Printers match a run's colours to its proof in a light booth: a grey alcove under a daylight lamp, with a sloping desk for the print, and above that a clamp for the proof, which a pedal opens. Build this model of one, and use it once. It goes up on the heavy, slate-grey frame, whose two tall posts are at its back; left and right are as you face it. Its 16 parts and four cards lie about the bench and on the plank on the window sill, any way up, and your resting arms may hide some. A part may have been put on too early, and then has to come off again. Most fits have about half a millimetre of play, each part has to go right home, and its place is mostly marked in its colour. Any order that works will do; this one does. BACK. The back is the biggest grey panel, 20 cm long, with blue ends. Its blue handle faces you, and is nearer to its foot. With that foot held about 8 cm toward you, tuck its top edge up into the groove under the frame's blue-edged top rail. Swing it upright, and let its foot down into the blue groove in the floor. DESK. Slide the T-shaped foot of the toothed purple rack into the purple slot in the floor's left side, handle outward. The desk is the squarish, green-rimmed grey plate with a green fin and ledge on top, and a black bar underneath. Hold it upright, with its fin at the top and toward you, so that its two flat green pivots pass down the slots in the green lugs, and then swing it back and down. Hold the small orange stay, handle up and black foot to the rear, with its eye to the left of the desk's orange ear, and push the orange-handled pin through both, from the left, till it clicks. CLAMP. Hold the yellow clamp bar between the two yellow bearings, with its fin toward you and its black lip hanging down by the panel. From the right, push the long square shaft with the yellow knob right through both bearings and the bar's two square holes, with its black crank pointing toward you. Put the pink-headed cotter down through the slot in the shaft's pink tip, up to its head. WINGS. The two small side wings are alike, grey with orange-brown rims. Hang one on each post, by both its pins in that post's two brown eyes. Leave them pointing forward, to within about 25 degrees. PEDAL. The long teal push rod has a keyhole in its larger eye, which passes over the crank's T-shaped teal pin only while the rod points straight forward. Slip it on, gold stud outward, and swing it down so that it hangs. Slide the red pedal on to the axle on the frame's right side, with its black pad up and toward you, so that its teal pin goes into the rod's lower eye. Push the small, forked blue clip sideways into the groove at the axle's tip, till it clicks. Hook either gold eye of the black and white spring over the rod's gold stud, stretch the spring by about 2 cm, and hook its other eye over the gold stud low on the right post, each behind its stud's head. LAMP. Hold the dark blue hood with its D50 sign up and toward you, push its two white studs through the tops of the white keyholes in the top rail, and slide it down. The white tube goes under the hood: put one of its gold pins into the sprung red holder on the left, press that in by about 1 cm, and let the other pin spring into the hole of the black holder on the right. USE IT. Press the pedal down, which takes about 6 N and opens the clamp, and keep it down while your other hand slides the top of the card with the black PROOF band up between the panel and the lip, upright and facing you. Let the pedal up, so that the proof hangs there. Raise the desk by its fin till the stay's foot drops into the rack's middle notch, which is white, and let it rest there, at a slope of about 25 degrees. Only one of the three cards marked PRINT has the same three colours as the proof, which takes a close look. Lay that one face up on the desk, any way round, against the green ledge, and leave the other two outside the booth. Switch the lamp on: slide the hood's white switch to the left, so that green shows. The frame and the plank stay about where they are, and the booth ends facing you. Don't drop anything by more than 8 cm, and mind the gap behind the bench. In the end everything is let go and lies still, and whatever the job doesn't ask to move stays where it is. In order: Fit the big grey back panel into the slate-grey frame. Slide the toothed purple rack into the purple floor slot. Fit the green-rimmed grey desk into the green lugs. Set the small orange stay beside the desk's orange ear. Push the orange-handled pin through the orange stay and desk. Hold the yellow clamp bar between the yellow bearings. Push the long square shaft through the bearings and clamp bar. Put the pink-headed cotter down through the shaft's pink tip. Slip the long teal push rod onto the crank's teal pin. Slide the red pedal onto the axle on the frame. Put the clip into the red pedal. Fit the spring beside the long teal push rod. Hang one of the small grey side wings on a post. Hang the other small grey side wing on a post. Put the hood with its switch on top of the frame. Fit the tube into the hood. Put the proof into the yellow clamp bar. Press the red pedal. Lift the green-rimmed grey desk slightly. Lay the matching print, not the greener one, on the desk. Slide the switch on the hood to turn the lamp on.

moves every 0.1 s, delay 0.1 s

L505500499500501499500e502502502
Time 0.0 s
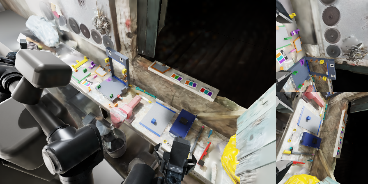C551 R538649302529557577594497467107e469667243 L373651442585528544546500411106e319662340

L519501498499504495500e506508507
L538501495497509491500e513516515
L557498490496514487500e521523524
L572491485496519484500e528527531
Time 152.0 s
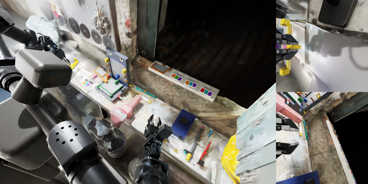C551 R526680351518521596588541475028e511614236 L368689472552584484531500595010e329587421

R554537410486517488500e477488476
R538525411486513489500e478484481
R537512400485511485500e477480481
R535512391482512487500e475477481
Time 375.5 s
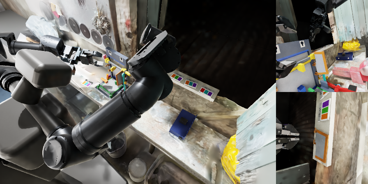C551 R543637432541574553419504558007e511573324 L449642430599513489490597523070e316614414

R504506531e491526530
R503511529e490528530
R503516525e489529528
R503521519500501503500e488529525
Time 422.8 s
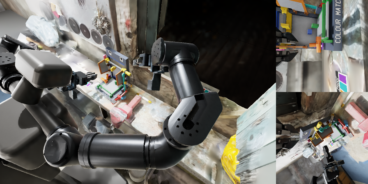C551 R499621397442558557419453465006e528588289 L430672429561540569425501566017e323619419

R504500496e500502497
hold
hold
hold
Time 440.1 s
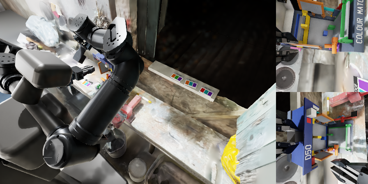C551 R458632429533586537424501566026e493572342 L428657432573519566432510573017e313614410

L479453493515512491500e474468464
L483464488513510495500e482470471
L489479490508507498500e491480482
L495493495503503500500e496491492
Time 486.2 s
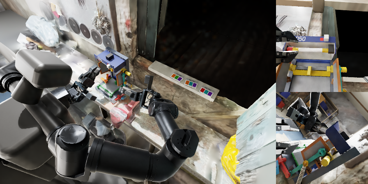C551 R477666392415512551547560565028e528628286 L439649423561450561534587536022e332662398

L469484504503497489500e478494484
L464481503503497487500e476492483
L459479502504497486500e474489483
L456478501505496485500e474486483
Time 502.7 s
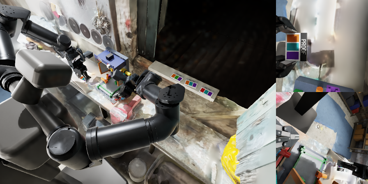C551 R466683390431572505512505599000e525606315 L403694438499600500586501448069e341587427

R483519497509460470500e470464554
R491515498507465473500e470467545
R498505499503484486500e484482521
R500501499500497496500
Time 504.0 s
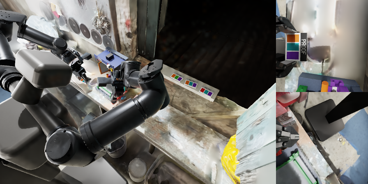C551 R462689390462592489469499595000e516595330 L405697434512599501582491444069e333594425

L528499469501508477490e464540481
L536493466502508475490e467544478
L542484464503507473490e472547476
L545476464504507473490e477547474
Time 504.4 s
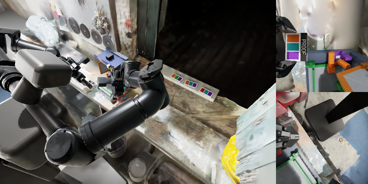C551 R462689390462592489469499595000e516595330 L417696422543590501567468433069e319610417

L542472465504507474490e483547474
L544464470504507475490e490543477
L536465477504505479490e495535480
L526471482504503483490e497527485
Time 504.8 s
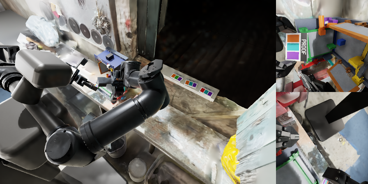C551 R462689389462592489469499595000e516595330 L434684410572570501547453425069e313627407

L515481489502501490490e498516490
L505492495500501496490e500506496
L502498499
hold
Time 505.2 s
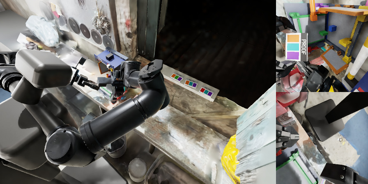C551 R462689389462592489469499595000e516595330 L439678406580560501539450422069e312633404

hold
hold
hold
L501501502501499500490e500501500
L502505505503497500490e501503499
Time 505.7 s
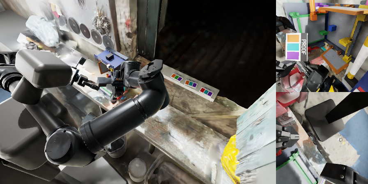C551 R462689389462592489469499595000e516595330 L439678406580560501539450422069e312633404

L503509508505495499490e501507497
L505512509506494498490e501510495
L507514508507493497490e502512494
L508513507509493495490e503514494
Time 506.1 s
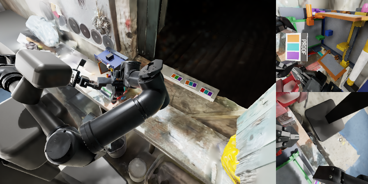C551 R462689389462592489469499595000e516595330 L441681411581557513544457421069e313636402

L508511503509493494490e503515492
L508508498509493494490e503516492
L508503492509494493490e504516492
L509498487508496491490e504515492
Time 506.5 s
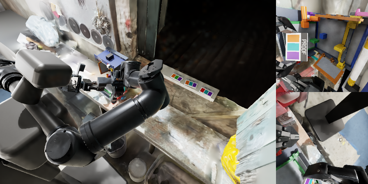C551 R462689389462592489469499595000e516595330 L445684413583546530548465420069e314642400

L508495484507497491490e504514493
L506493483506497492490e504512494
L505491483504498492490e504510495
L504493485502500494490e503507496
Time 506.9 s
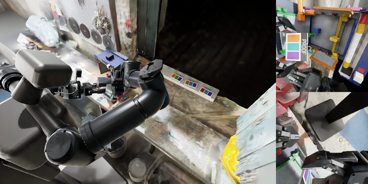C551 R462689389462592489469499595000e516595330 L448680407587531539548468418069e316647397

L502497491501500497490e502504498
L501499497e501502499
hold
hold
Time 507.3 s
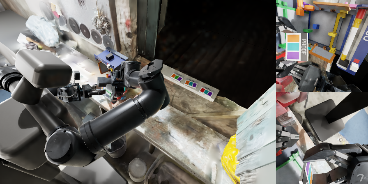C551 R462689389462592489469499595000e516595330 L448678404588526540547467418069e317649396

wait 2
L503503510503497500490e504506498
L511507533511491500490e515521495
L521509557519483500490e532537494
L531505569523479500490e548545495
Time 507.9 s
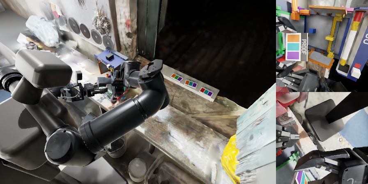C551 R462689389462592489469499595000e516595330 L451680413584522551555477420069e321655395

L538496565523479500490e558543498
L537488551519482499490e557532501
L527487530512489498490e541518502
L513493511505496499490e518507502
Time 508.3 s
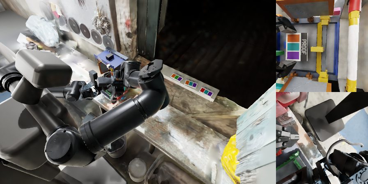C551 R462689389462592489469499595000e516595330 L464679436566503575575499434069e340669394

L503499502
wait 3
R500501500
R500502500
R499503500
R499503500
R500503500
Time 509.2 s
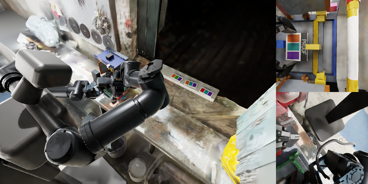C551 R461690389462592488469499595000e516596330 L466678438565501576576500435069e344671394

R500503500
R499504500500500501500e503508498
R499503500e503508498
R499502500
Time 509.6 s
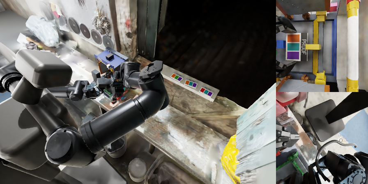C551 R461691389462592488469499595000e516597330 L466678438565501576576500435069e344671394

R500502501
R500502501
R500503501
R500503500
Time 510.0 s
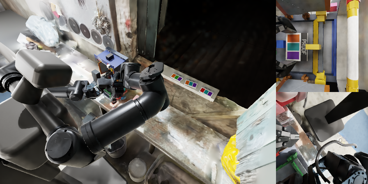C551 R461691389461591488469499595000e516598330 L466678438565501576576500435069e344671394

R500503500
R500503500
R500503500
R500504499
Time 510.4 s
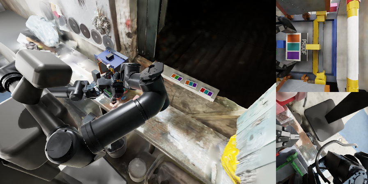C551 R461692389461591488469499595000e516598330 L466678438565501576576500435069e344671394

R500504499e502508498
R500504499e502508498
R499504499
R499504499
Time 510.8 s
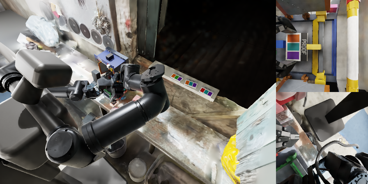C551 R461693389461592488469499595000e517600330 L466678438565501576576500435069e344671394

R499503499
R499503499
R499503499
R499504498
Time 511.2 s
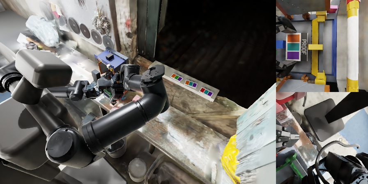C551 R460694389461592489469499595000e517601330 L466678438565501576576500435069e344671394

R499504498
R499504498
R499505498
R499505498
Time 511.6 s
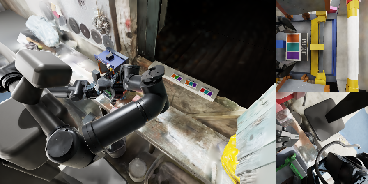C551 R460694389461592489469499595000e517601330 L466678438565501576576500435069e344671394

R500504498
R500504498e502507498
R500505498e502508498
R500504499
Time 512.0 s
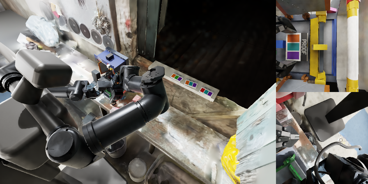C551 R460695388462592489469499595000e517602330 L466678438565501576576500435069e344671394

R500503499
R500502499
hold
hold
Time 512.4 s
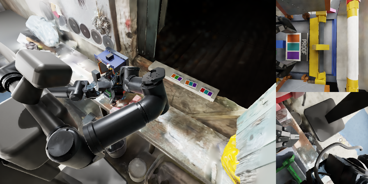C551 R460696388461592489469499595000e517603329 L466678438565501576576500435069e344671394

hold
L501500501
L502500503
L503500503
L504499503
L503499503
L503499503
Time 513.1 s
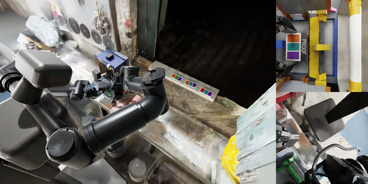C551 R460696388461592489469499595000e517603329 L466678439565501576576500435069e345671394

L503500503
L504499503
L503499504
L503499503
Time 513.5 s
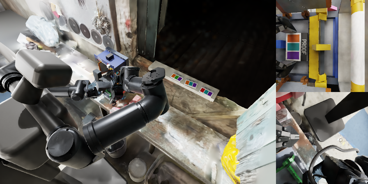C551 R460696388461592489469499595000e517603329 L467679440565501576576500435069e345671395

L503499503
L504498503
L503498504
L503498504
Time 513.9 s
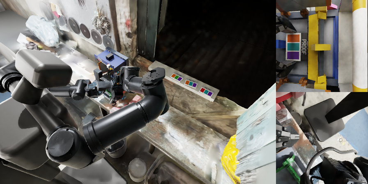C551 R460696388461592489469499595000e517603329 L468678441565501576576500435069e346671395

L503499502
L502497501
L501496501
L501494500
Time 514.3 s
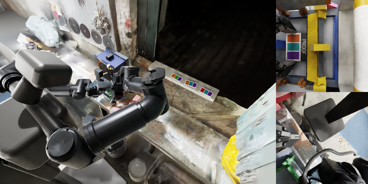C551 R460696388461592489469499595000e517603329 L469678442565501576576500435069e347671395

L501494500
L500495501
L500495501
L500494501
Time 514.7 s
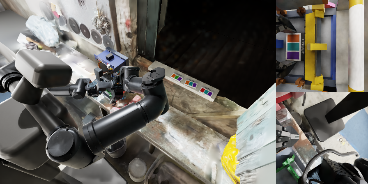C551 R460696388461592489469499595000e517603329 L469677441565501576576500435069e347671396

L500493501
L500493501
L500494501
L501495501
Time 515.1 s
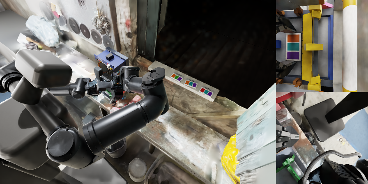C551 R460696388461592489469499595000e517603329 L469675441565501576576500435069e347671396

L501495501
L501494501
L501493502
L501494502
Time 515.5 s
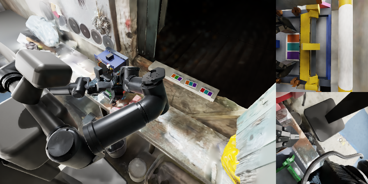C551 R460696388461592489469499595000e517603329 L469674442565501576576500435069e347670396

L500496501
L500498500
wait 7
R501498500
R501494501
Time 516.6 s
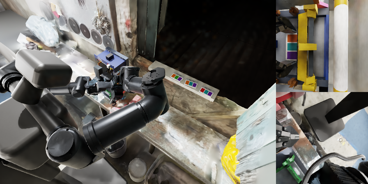C551 R460696388461591488469499595000e517603329 L469673442565501576576500435069e347670397

R502491502
R503489504
R503489504
R504488505
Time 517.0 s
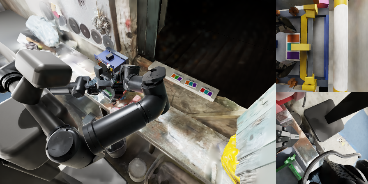C551 R460693388461591488469500595000e518602329 L469673442565501576576500435069e347670397

R509476506
R513464507
R510473507
R504489505
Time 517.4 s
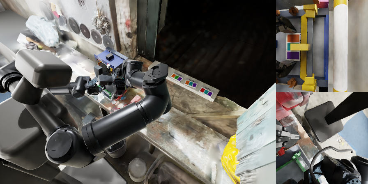C551 R464685390461591488469500595000e518598327 L469673442565501576576500435069e347670397

R500498501
R499498501
R500498501
R500498501
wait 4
L500500500499500501514
L500500500499500501514
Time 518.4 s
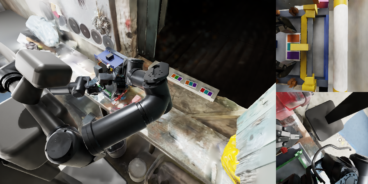C551 R464683390461591488469499595000e519597326 L469673442565501576576500435070e347670397

L500499500500500500512
hold
hold
hold
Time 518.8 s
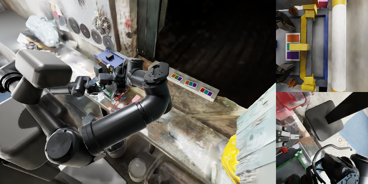C551 R464683390461591488469499595000e519597326 L469673442565502576576500435082e346670397

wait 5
L492501492e492499497
L478500475e478496493
L474502469e474495491
L486504479e485497494
L496503492
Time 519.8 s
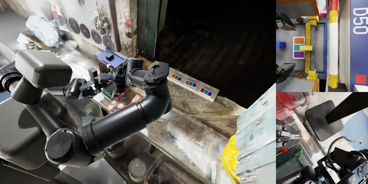C551 R464683390461591488469499595000e519597326 L462672435564501577577500436082e341669395

L500501498
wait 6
L492503488498502501500e489493502
L474509462493507506500e468477508
L459515440488512511500e454462513
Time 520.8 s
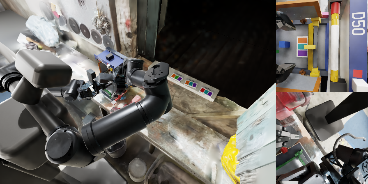C551 R464683390461591488469499595000e519597326 L459674430566505575575500434082e337666395

L463512446489511511500e462464511
L481506472494505506500e483482505
L495501493
hold
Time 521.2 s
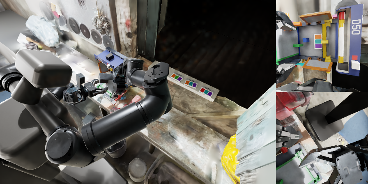C551 R464683390461591488469499595000e519597326 L448677414572520566568499426082e326657398

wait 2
L505506507499497502500e507509497
L517520519496492506500e524527489
L527527526493489509500e540539483
L525519521493491507500e537532485
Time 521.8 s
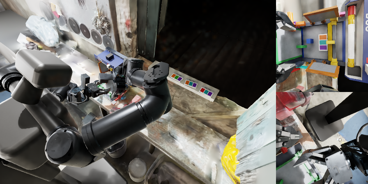C551 R464683390461591488469499595000e519597326 L452684418566529569572501431082e330662396

L513504512497496502500e519515493
L504498506
L501499502
hold
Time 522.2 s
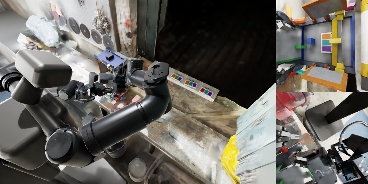C551 R464683390461591488469499595000e519597326 L457687422561535571576501435082e338669393

hold
L501500501500500500460
L500500501500500500460
L500499501500500500460
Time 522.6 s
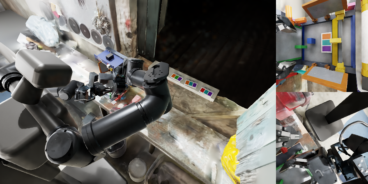C551 R464683390461591488469499595000e519597326 L457687422561535571576501435063e338669393

L500500500500500500470
L500500500500500500482
L500500500500500500492
hold
